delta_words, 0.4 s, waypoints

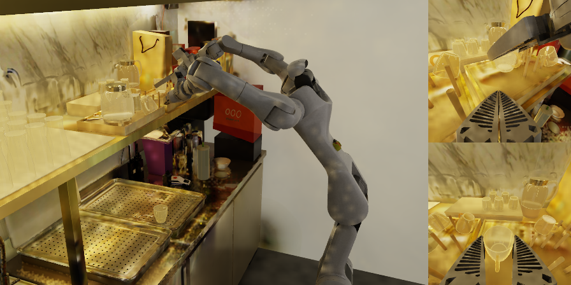R -272 453 2110, -81 54 23, 28 0 96, 68. L -244 532 2044, -52 45 72, 81 0 59, 0. Base. Camera 1069, 0 34 94, 100 0 0

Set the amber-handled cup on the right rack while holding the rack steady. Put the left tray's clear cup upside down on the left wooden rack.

R left 1 down 9 near 1 tipaway 0 close 4 L down 9 near 3 tipnear 1 tipright 1
